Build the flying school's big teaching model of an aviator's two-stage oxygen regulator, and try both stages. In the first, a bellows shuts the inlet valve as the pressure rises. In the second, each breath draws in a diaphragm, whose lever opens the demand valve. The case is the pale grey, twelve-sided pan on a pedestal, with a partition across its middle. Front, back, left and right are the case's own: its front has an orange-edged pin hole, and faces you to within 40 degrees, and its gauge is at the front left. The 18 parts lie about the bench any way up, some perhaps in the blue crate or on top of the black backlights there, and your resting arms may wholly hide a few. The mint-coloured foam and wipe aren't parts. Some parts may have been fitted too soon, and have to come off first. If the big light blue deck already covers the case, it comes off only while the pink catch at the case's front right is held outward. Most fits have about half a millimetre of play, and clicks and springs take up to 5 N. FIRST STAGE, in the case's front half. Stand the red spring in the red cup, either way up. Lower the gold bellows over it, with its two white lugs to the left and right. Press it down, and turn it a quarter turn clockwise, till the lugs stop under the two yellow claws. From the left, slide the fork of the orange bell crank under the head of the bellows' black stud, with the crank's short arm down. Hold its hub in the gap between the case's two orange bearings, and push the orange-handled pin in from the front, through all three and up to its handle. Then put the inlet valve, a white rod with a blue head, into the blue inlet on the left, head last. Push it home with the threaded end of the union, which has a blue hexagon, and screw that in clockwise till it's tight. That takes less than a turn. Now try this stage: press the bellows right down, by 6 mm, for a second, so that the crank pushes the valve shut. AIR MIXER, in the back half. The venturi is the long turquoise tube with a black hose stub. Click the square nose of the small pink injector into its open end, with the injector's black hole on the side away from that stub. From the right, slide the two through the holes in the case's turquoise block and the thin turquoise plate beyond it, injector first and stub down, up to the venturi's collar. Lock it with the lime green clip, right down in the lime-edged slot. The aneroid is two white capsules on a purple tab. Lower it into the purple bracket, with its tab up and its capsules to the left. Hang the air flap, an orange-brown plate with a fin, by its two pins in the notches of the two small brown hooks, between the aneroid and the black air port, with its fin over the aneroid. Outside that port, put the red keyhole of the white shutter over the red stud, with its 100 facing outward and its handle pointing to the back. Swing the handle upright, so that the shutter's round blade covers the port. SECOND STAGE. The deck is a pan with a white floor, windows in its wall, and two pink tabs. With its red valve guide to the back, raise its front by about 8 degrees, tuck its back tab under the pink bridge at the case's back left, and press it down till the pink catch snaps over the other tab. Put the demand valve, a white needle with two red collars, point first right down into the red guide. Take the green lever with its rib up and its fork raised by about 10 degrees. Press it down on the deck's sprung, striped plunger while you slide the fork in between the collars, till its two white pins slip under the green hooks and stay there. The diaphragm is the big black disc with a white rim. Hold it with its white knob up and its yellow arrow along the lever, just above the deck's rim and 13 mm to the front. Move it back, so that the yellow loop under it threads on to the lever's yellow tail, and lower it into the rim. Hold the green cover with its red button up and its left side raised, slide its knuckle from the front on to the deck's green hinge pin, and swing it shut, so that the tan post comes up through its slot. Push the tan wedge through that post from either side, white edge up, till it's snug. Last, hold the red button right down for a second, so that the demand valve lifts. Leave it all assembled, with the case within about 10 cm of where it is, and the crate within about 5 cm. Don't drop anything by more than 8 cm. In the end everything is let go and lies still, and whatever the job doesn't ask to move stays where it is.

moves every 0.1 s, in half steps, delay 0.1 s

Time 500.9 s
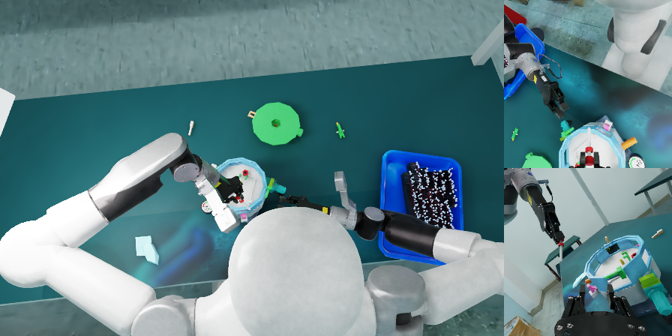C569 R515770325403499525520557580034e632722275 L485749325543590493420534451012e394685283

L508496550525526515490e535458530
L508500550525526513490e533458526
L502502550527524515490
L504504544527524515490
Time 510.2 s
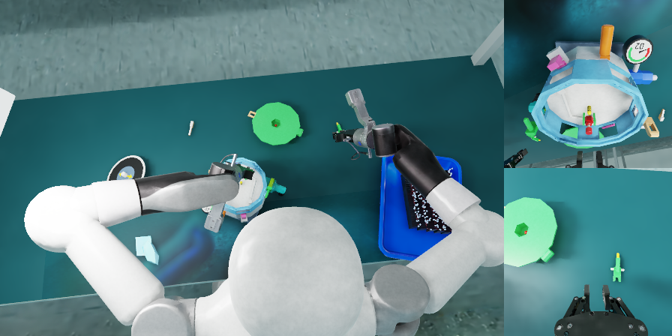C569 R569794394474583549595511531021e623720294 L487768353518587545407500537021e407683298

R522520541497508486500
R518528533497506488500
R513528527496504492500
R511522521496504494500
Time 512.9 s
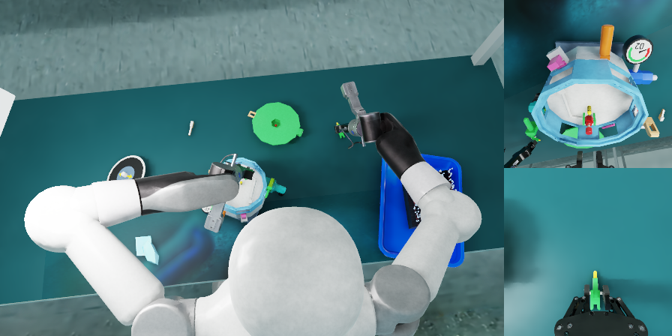C569 R575809407488587547597500524021e609725306 L487768353518587545407500537021e407683298

R498514506
R498508504
R498508504
R498510506
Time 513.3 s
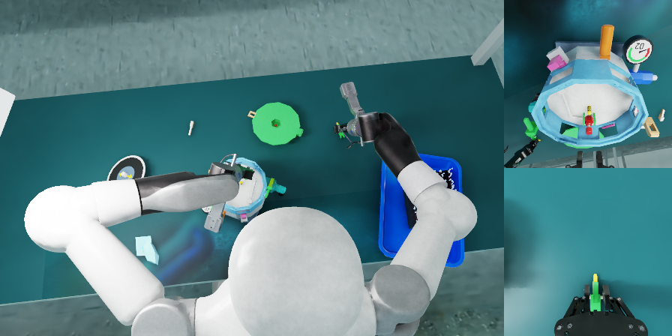C569 R574811408488587547597500524021e607726307 L487768353518587545407500537021e407683298

R498514506
R498508504
R498504500500500500480
R500500500500500500479
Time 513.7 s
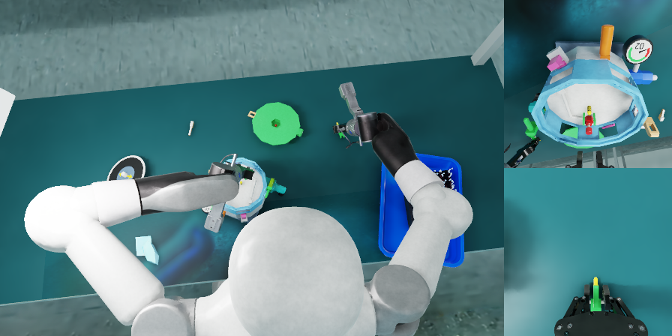C569 R574813409488587547597500524015e605727308 L487768353518587545407500537021e407683298

R500500500500500500490
R500500500500500500494
R500498500500500500494
R500498500500500500494
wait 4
R500476500
R502452500
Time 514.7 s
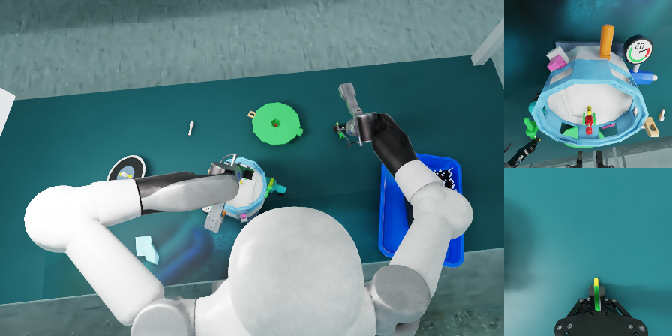C569 R574813409488588547597500524007e606726308 L487768353518587545407500537021e407683298

R491438488502490500494
R480442467502480500494
R472466449502472500494
R471490441502470500494
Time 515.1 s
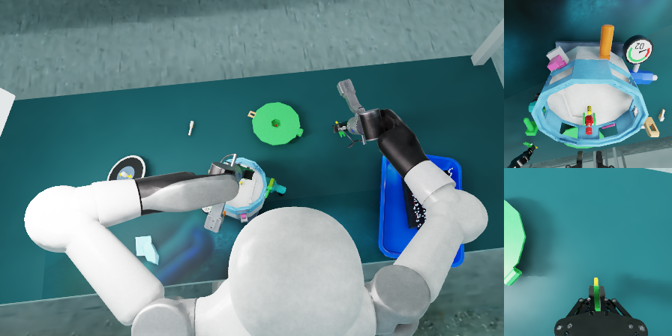C569 R570802404484587546594500534007e612722305 L487768353518587545407500537021e407683298

R478500451500478500494
R478500451500476500494
R471500443500470500494
R478500453500476500494
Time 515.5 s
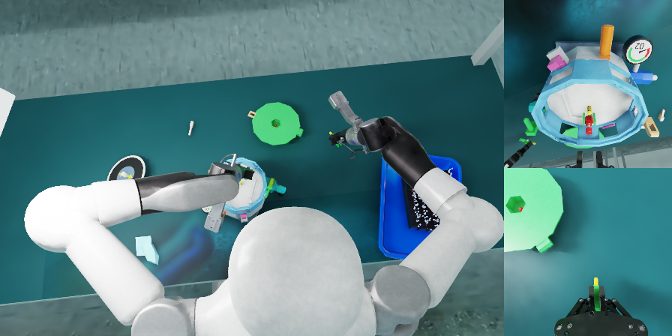C569 R564802393475587542586500552007e618719300 L487768353518587545407500537021e407683298

R476500455500476500494
R471498445500470500494
R476498453500476500494e515500483
R478498453500478500494e513502483
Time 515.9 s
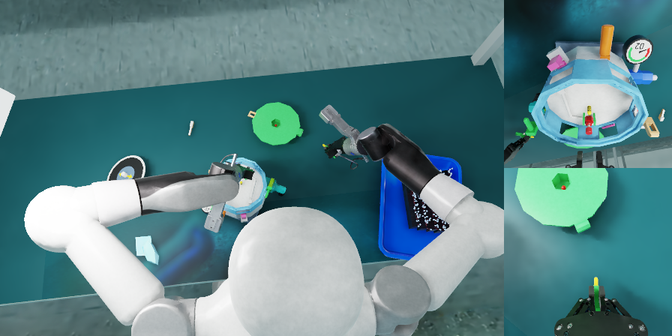C569 R559802382467587536574500568007e622717296 L487768353518587545407500537021e407683298

R469502440500472500494
R474502451500476500494
R474500451498476500494
R469498444500470500494
